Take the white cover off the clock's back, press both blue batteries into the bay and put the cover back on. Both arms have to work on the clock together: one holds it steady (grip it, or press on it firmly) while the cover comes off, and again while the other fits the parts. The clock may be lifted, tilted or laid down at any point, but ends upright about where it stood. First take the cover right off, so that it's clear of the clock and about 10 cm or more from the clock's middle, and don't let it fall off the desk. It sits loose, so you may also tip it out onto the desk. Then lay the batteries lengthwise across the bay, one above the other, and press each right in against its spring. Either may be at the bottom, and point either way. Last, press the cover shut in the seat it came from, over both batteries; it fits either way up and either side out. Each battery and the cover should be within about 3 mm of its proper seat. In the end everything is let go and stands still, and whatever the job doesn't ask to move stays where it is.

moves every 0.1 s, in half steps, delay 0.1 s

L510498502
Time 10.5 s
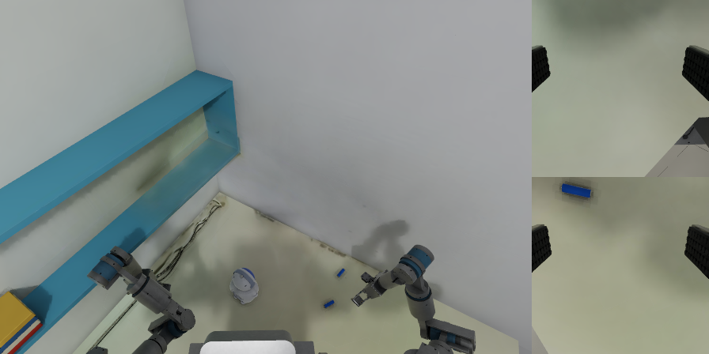C547 R595772350496597523578488561092e637746310 L394781345503600500600497503092e434747315

L515496505
L540492510500510504500
L561488515499518506500e522506482
L571486518501528507500e519510478
L574488517502538510500
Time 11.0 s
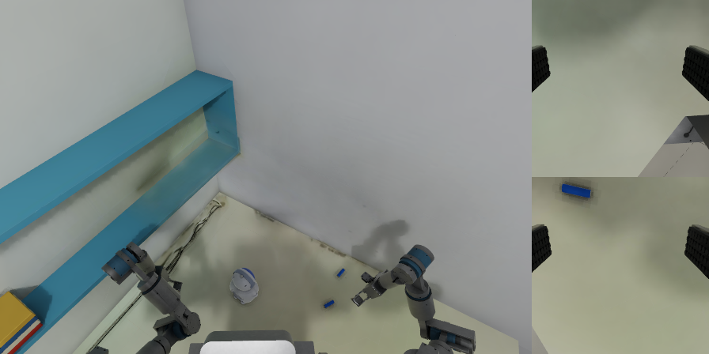C547 R595772350496597523578488561092e637746310 L407778349499600501600501490092e439747312

L568490514501542512500
L561490511500542513500e508512482
L555492510501540512500e496516489
L550494510501540512500
L550494510503540512500
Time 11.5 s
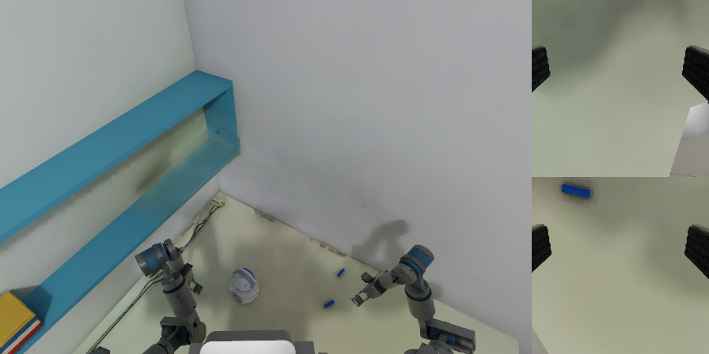C547 R595772350496597523578488561092e637746310 L425775352490599505588511453092e443749307

L549494509503540512500
L549494509501540512500
L549494509501540512500
L550494510501540512500
L552494511501540512500
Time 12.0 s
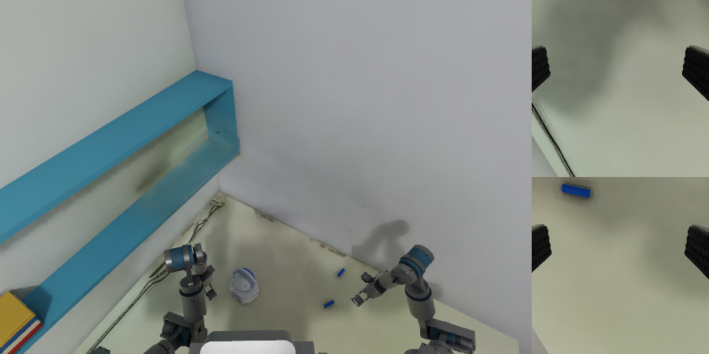C547 R595772350496597523578488561092e637746310 L442773354482598513559521422092e444750306

L554494512503540512500
L557496511503540512500
L553496509501540512500
L549496509501540512500
L544498510501540512500
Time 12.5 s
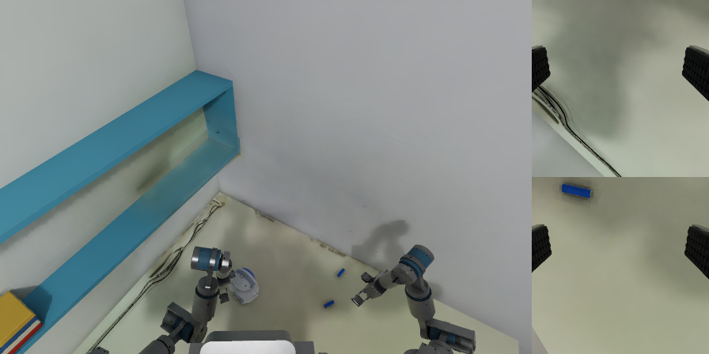C547 R595772350496597523578488561092e637746310 L456772356479595521526527407092e444749308

L542498509503540512500
L540498510503540512500
L538500509501540512500
L536500508501540512500
L536500508503540512500
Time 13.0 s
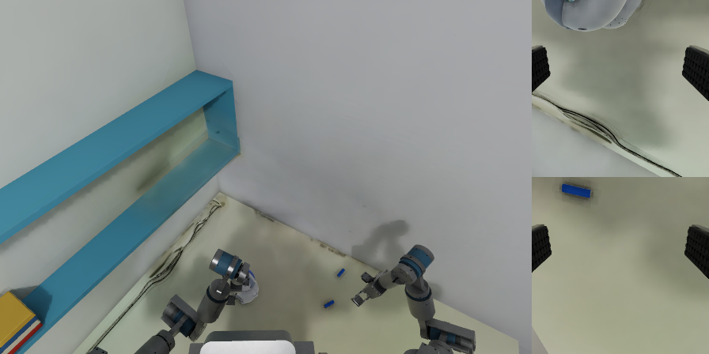C547 R595772350496597523578488561092e637746310 L468771357480593531486529405092e443747311

L536502508503538512500
L538502509501538512500
L536504508502536510500
L533506509502534510500
L533508509501526507500
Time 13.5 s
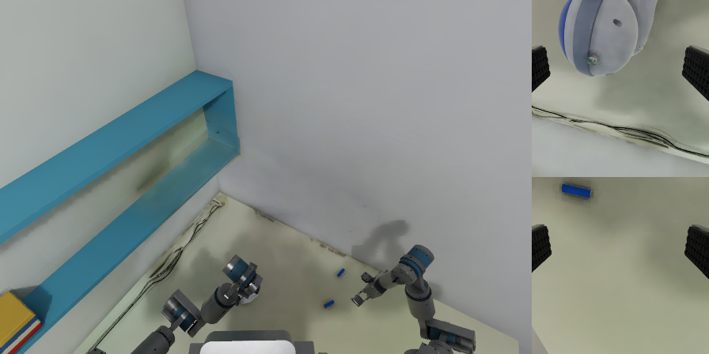C547 R595772350496597523578488561092e637746310 L479772359484590540450527418092e442745314

L534510507502520505500
L522510506500510504500
L513508506
L505506504
L498502504
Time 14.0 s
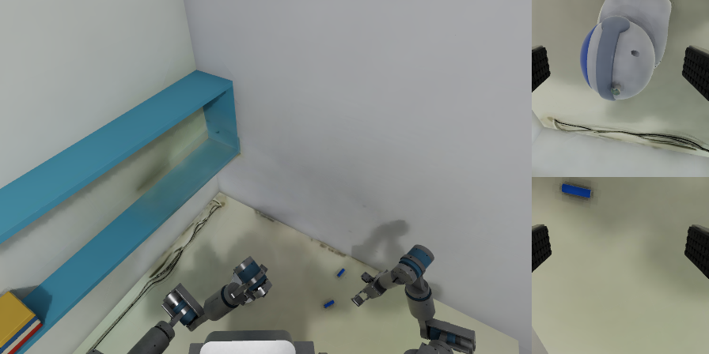C547 R595772350496597523578488561092e637746310 L486774359485590542442526423092e441743317

L496502505
L496502505
L496502505
L496502505
L496502503
L489510510
L481516518
L474528528
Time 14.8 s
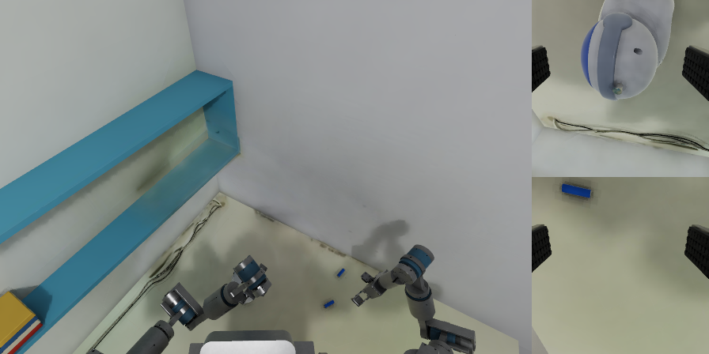C547 R595772350496597523578488561092e637746310 L483776362485590542443527423092e438744318

L469540534
L472546531e452516513
L481548526e457512513
L487540523
L492534518
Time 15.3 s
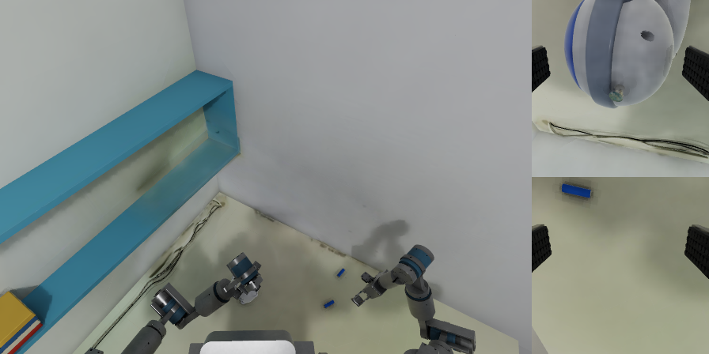C547 R595772350496597523578488561092e637746310 L478787370485589542442527423092e429748319

L493532515
L494530513
L496522509
L497514507e485498508
L498506504500498500460e489494510
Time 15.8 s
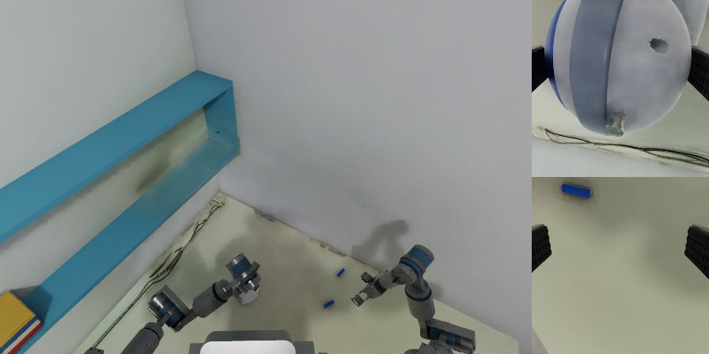C547 R595772350496597523578488561092e637746310 L477793372485590542443526422090e427751319

L497500501500500500460
L499500502500500500460
L500502500500500500460
L500500500500500500460
hold
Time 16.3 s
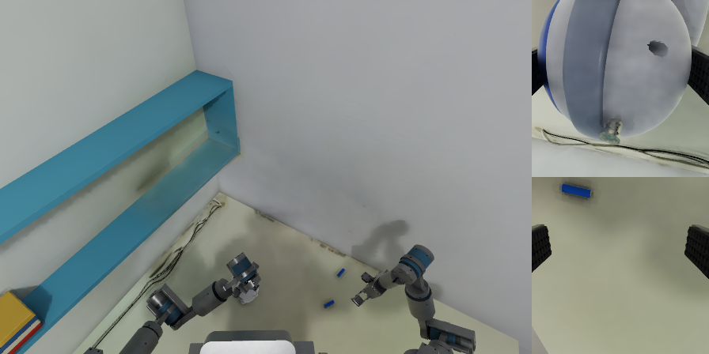C547 R595772350496597523578488561092e637746310 L477793372485590542443526422088e426749320

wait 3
L500492500
L500482500
L512472503500508500490
L524466505499516502490
L536478503496528503490
L543490502496540503490e491480520
L545494499499542502490e484484519
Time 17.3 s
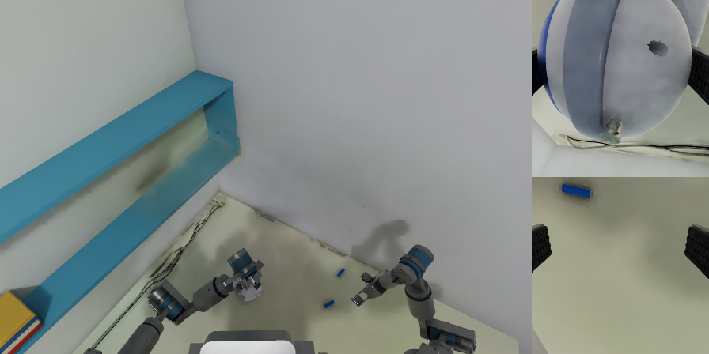C547 R595772350496597523578488561092e637746310 L484787372492590542427524436088e426746323

L546498497499544502490
L552500498499544502490
L554500499500544500490
L564498501500544500490
L573500503500544500490
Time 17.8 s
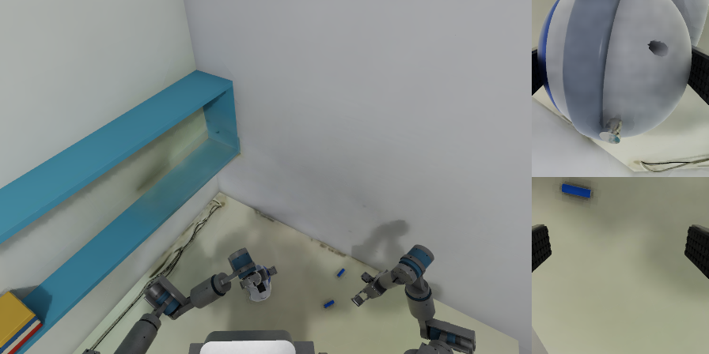C547 R595772350496597523578488561092e637746310 L498787372509591542406522472088e424743326

L575500504500544500490
L573500503498542499490
L571504504500540491490
L567508507499538484490
L546508515496520471490
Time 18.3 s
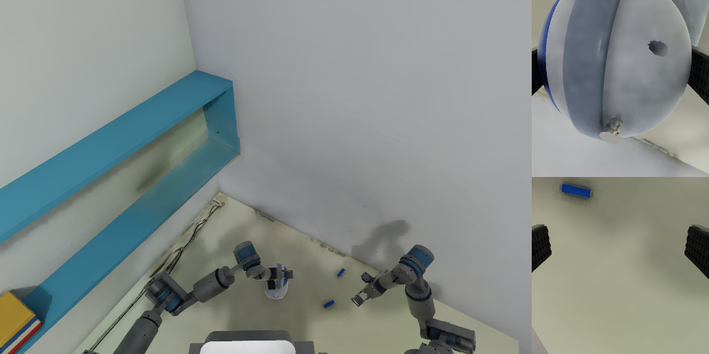C547 R595772350496597523578488561092e637746310 L520788374534588533406531513088e419745325

L526504519493504457490
L494502513492500455490
L471496506492498456490
L464500505493498459490
L467502504493498459490
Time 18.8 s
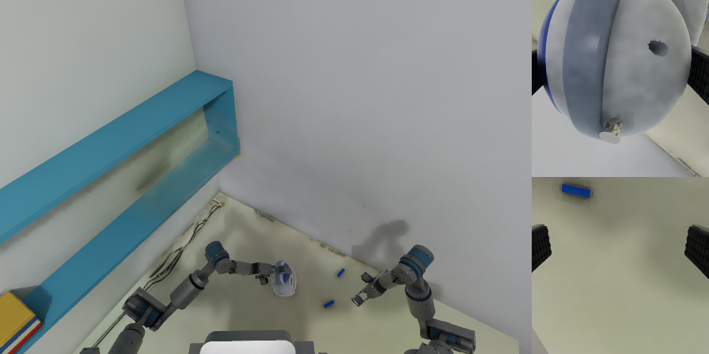C547 R595772350496597523578488561092e637746310 L518787376564572528424564512088e403757317

L477506502494500471490
L484506501496500480490
L494500499498498490490
hold
hold
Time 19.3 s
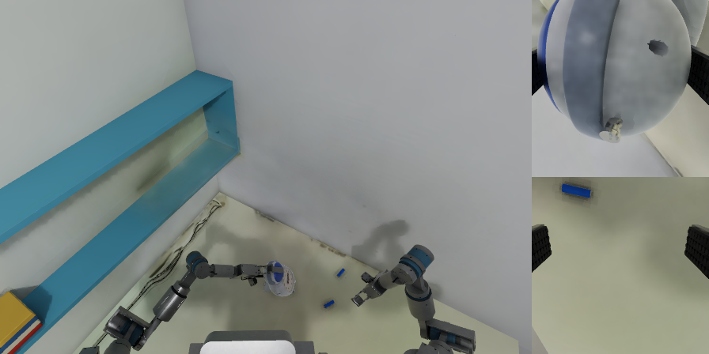C547 R595772350496597523578488561092e637746310 L514789377574562526435575509088e392765307

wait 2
L499494497504504497490
L498490495508508497490
Re522484495 L494484489516516494490
Re529478494 L491478482523524493490
L489480477530528492490
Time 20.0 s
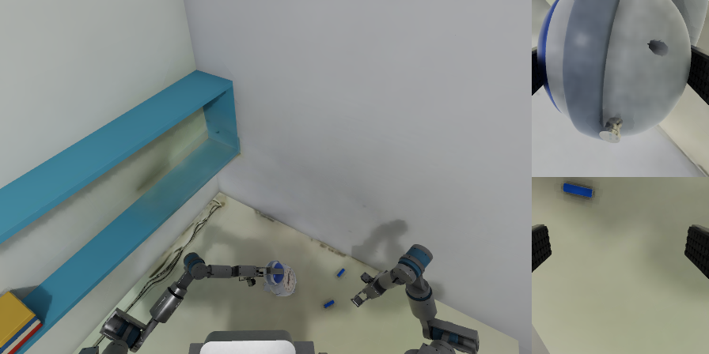C547 R595772350497597523578488561092e639745310 L513785374580555523440575527088e388765305

L489480473536532490490
L485492471536530490490
Re527478495 L484502473536528488490
Re528478493 L483508470537528491490
L483508470537526491490
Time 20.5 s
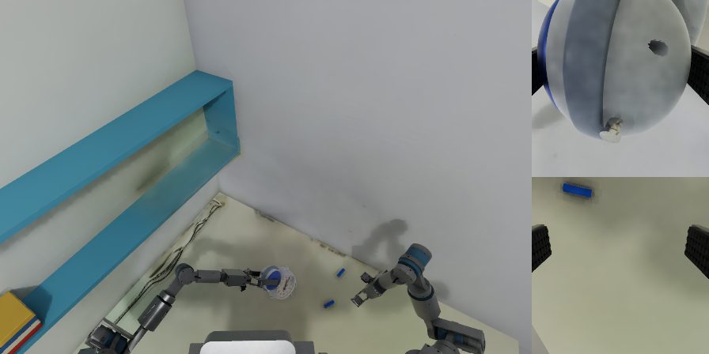C547 R595772350497597523578488561092e641743309 L510783366591540515462561569088e379768296

R498504514500496500500 L484508468540524490490e495518454
R495508529498490499500 L482512467541522493490e500520453
R493514539498476495500 L483518466543520493490
R491518547497464492500 L482520467543518493490
R494520546495460491500 L480518467542516495490
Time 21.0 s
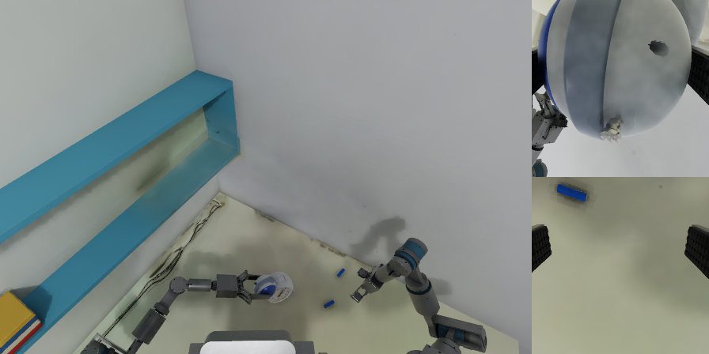C547 R593775357496598520564487575092e642741311 L505786358596527509483526595088e377772285

R496522542495458491500 L481516465545516499490
R495524540496460494500 L480514467547514500490
R496524538496460494500 L480516467546512501490e498510453
R496526538495458491500e481504518 L479516464547510504490e497508450
R495528540495460491500e474508519 L479516464548508507490
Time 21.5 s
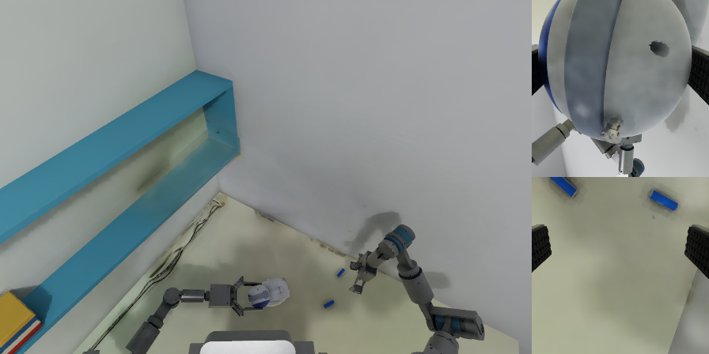C547 R591782370497599514521486597092e639739316 L499790348597524509497474597088e373773273

R494532541496460494491 L478514466547508509490
R496536542497458492491 L478512468548506511490
R496536542497460492488e479502517 L478514468546504515490
R497534539495460491493e475506517 L476516467545504517490
R497534534495460491491 L476518467545506521490e481492447
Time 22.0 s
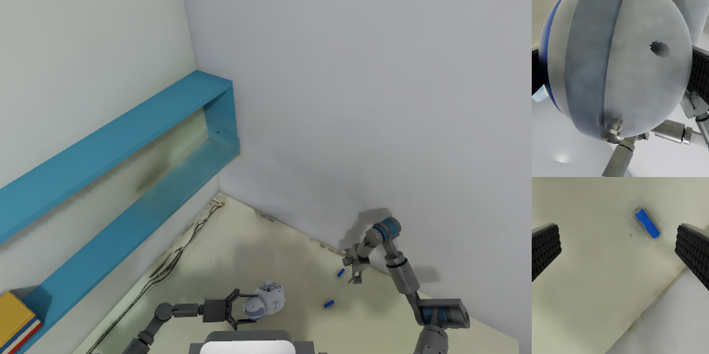C547 R590791379500600509482491598078e633741321 L494793340594529515507437578088e367772261

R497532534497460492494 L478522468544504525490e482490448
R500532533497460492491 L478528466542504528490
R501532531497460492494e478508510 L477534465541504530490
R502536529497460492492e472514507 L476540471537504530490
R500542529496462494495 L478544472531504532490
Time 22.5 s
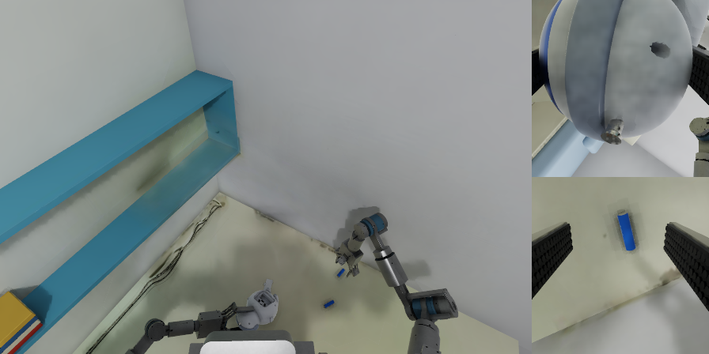C547 R589801387505600506439498579064e626742324 L487803331584548528533417545088e361769250

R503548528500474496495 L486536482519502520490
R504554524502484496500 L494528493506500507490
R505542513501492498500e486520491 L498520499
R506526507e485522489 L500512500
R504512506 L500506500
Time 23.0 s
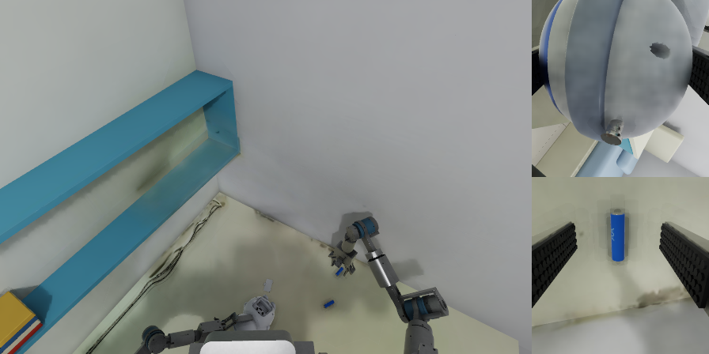C547 R588811390507600507429500571062e622745324 L485808330581551530538416540088e359768246

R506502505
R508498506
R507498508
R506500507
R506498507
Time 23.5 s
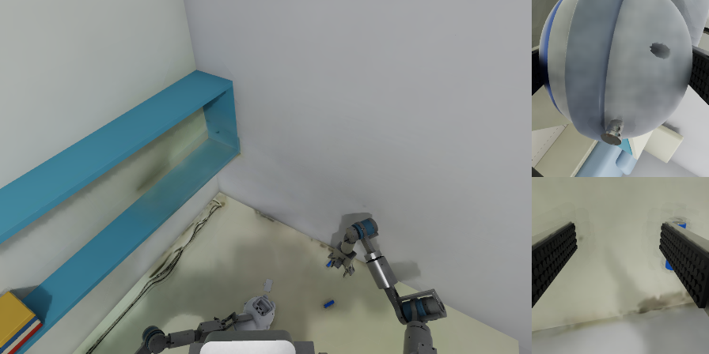C547 R588812390507600506429500571062e622746323 L485808330581551530537416540088e359768246

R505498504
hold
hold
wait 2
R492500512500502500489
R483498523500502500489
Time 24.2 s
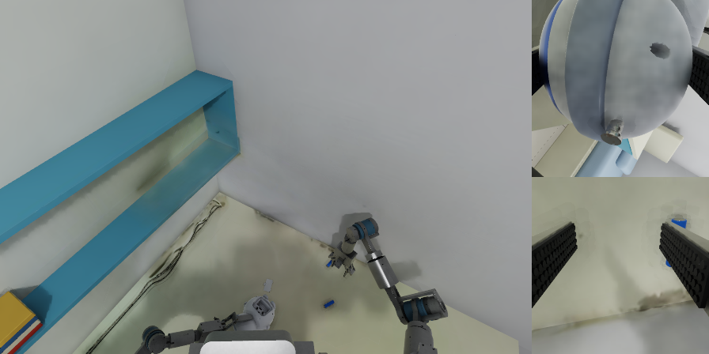C547 R588812391507600506431500572057e620746325 L485808330581551530537416540088e359768246

R468496540501502498493
R458496553504502497500
R465498541e443500522
R479504526e453508511
R489506510
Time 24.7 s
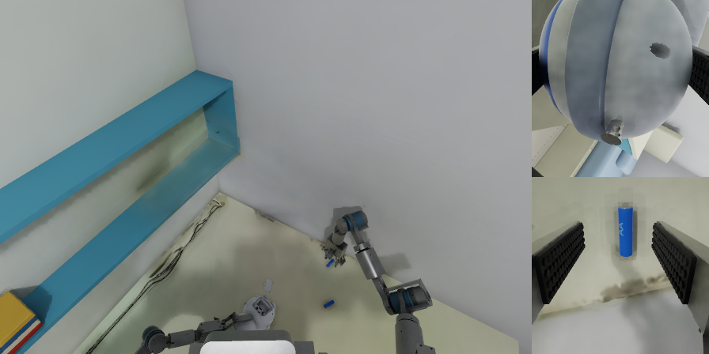C547 R580812402508599508432500573051e611744330 L485808330581551530537416540088e359768246

hold
hold
hold
R507520508501496498479
R512540517502492496479
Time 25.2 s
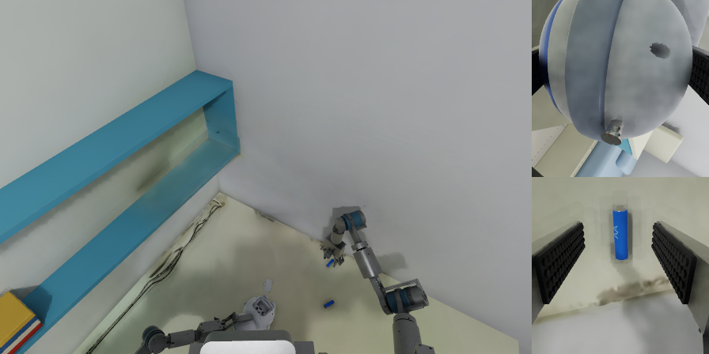C547 R581815403509599509430500571036e609745330 L485808330581551530537416540088e359768246

R508540511501496498484
R502534501
R500518500498500499472e485512493
R500504500498500499474e486508498
R498502499500500500487
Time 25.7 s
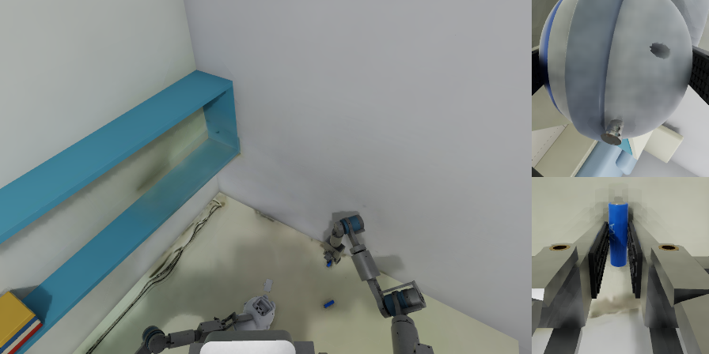C547 R582820405509599509429500571013e607747329 L485808330581551530537416540088e359768246

R500500500500500500488
R500500500500500500488
R500500500500500500488
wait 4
R496486494
R493470490
R475444477500508500490
R457424465497514501490
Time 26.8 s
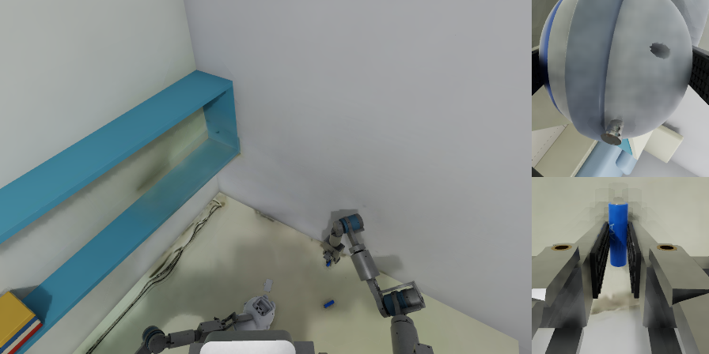C547 R578812400510599508432501574013e603746330 L485808330581551530537416540088e359768246

R444428459495524502490
R437438455493538501490e430492518
R435450454491540500490e420494516
R434458456491542500490
R435464459491542500490
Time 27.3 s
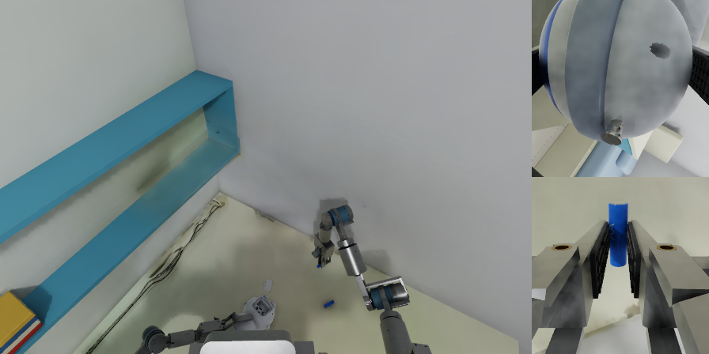C547 R561797388510599497464507593013e589743334 L485808330581551530537416540088e359768246

R434466458491540500490
R429470454491540500490
R425472452491540500490
R420474449491540500490
R414474447493542501490e425494485
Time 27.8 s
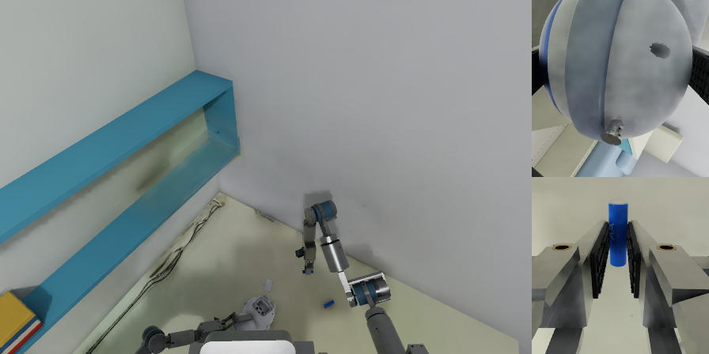C547 R541789376506599485504514599013e573740334 L485808330581551530537416540088e359768246

R417480450492540503490e429496482
R424486454490540502490
R430490456491542500490
R432492457491542500490
R432496457490540502490
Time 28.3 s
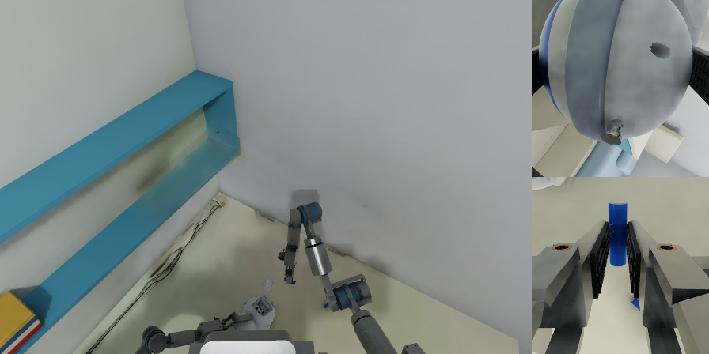C547 R522786364497597477543522587013e558739329 L485808330581551530537416540088e359768246

R432498457490540502490
R425506452491540500490
R420514449493536501490e469518468
R434526456496520503490e484522473
R452536466
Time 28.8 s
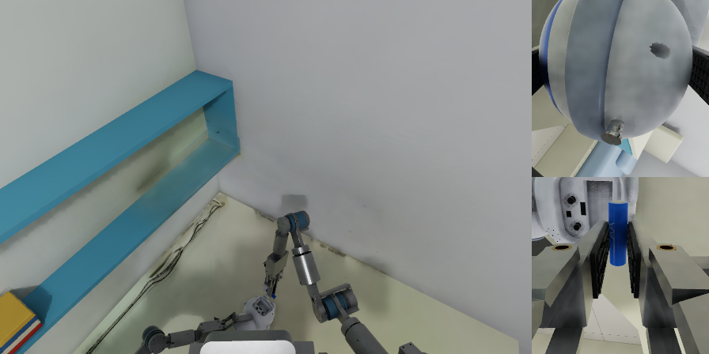C547 R503790351488595472566528570013e550742322 L485808330581551530537416540088e359768246

R472534480
R488532488
R496522494e514510502
R497512496e517504510
R500504500
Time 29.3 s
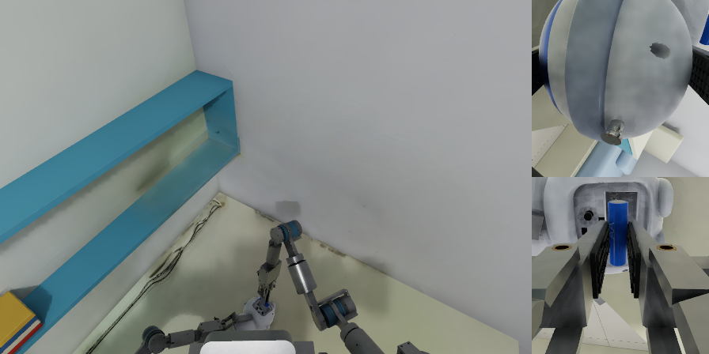C547 R500796349488595472566529570013e550746319 L485808330581551530537416540088e359768246

hold
hold
hold
R500510500
R502520501498502499490
R504522502
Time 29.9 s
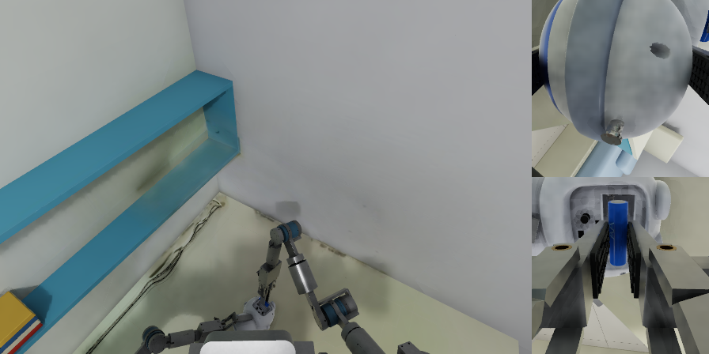C547 R500798349488595472566529569013e552747319 L485808330581551530537416540088e359768246

R504522502500502500490
R501520498e519510502
R498516495e520508505
R501508498
hold
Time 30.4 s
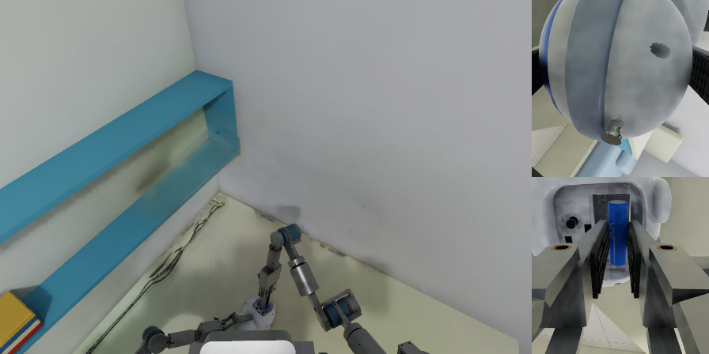C547 R501802348488595472567529568013e554749319 L485808330581551530537416540088e359768246

hold
hold
R500500500500500500514
R500500500500500500507
R500500500500500500505
hold
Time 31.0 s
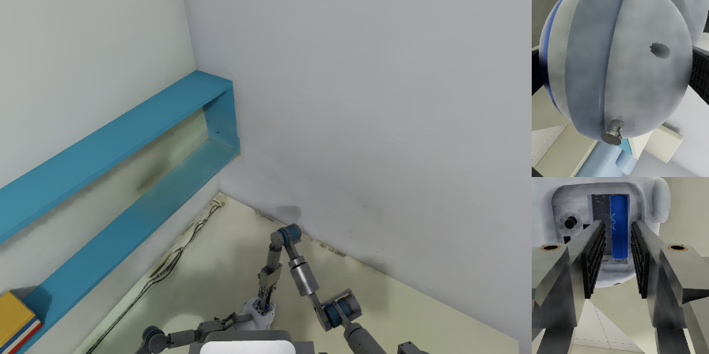C547 R501802348488595472567529568019e554749319 L485808330581551530537416540088e359768246

hold
hold
R503486504503502504500
R506472507506502507500
R503480499509504509481
R499492493511506510481
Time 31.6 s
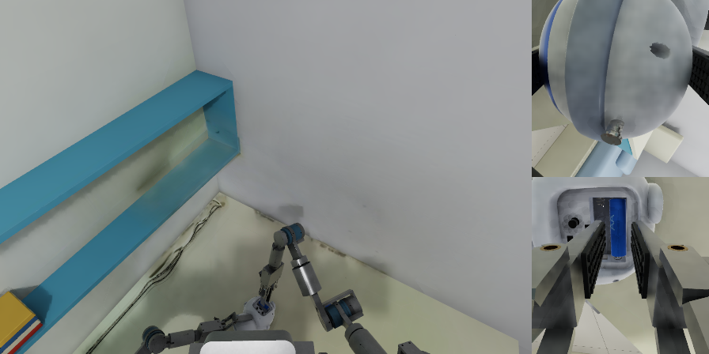C547 R501798350482596478567528569004e556751319 L485808330581551530537416540088e359768246

R497510492506502507492e525522489
R495522491e522514499
R500514496
hold
hold
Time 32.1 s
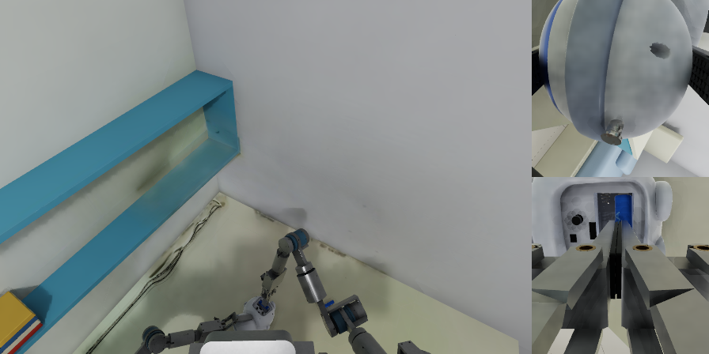C547 R501800348480596479567529568000e560755316 L485808330581551530537416540088e359768246

hold
R496506498
R495512496
R495514496
R495514496
R497508496e511502505
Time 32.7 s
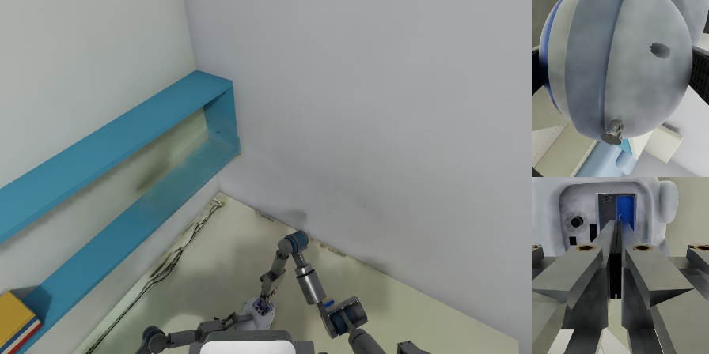C547 R500803347480596479567529568000e560755316 L485808330581551530537416540088e359768246

Re511498510
hold
hold
hold
R505486504
R512470508
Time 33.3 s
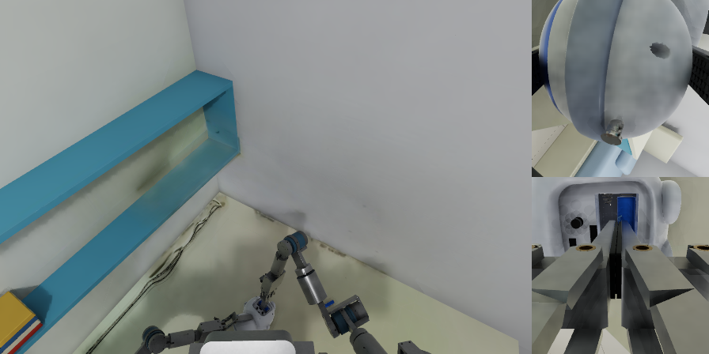C547 R500802347480596479567529568000e563755318 L485808330581551530538416540088e359768246

R540450514501496498500
R565436517503494499500
R580450517507478499514
R588468515510462498506e566486538
R587480512510460498508e570490530
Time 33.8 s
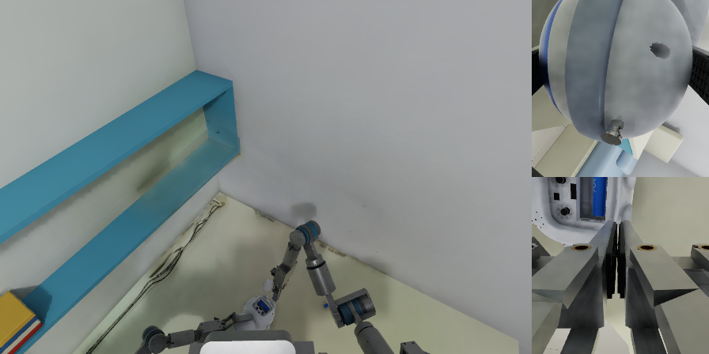C547 R519790351485597481551524582006e572752324 L485808330581551530538416540088e359768246

R582490509510460498500
R581498507510460498510
R583502508510460498509
R589508508512460497516
R593514508512458497513
